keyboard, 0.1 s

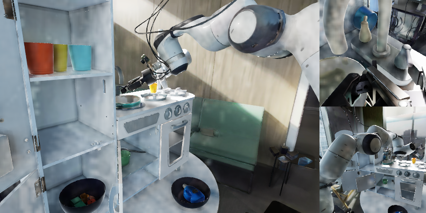R -166 175 904, -88 48 -8, -8 1 100, 52. Camera 672, 1 27 96, 100 -4 0

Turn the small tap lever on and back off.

> s1 x1
